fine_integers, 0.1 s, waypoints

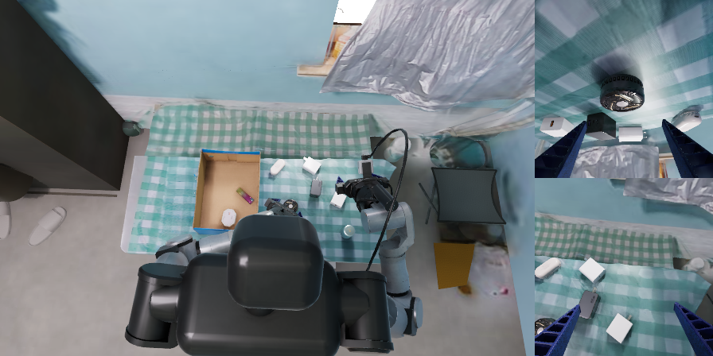R 402 -300 228, 70 12 -70, 17 -99 0, 103. L 323 -87 62, 44 -25 -86, 50 86 0, 86. Camera 27 -12 1341, 30 1 -95, 3 -100 0
40213,-30009,22770,-28295,-2426,-11829,10340,32273,-8664,6238,6862,25330,-1827,8642

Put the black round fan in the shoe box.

40207,-30003,22733,-28255,-2427,-11969,10340,32154,-8682,5543,6840,25364,-1806,8651
